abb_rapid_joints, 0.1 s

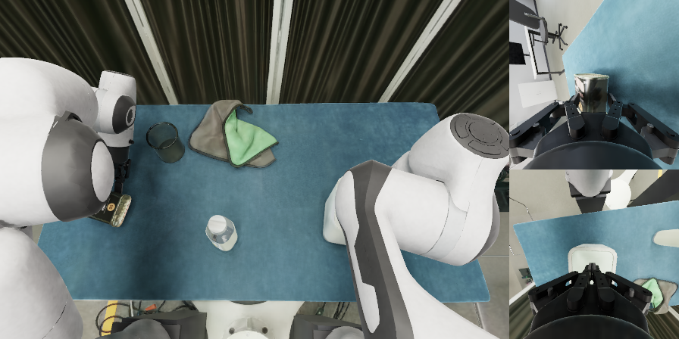R joints -22 -43 19 -165 15 122 126, 304 -272 234, -1 1 -100, 13 99 0, 1. L joints -4 32 15 -117 12 104 -116, 383 390 59, -71 20 -68, 65 -18 -74, 58. Camera 124 -21 869, 39 1 -92, 3 -100 0
T_ROB_R: MoveAbsJ [-21.9,-42.8,18.6,-164.8,15.2,122.2,126.2], vmax, fine, tool0;
T_ROB_R: g_MoveTo 1.5;
T_ROB_L: MoveAbsJ [-4.5,32.0,14.7,-116.9,12.1,104.1,-116.0], vmax, fine, tool0;
T_ROB_L: g_MoveTo 57.9;

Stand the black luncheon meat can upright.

T_ROB_R: g_MoveTo 0.0;
T_ROB_L: MoveAbsJ [-4.8,32.5,14.7,-116.6,12.3,103.9,-115.9], vmax, fine, tool0;
T_ROB_L: g_MoveTo 17.7;
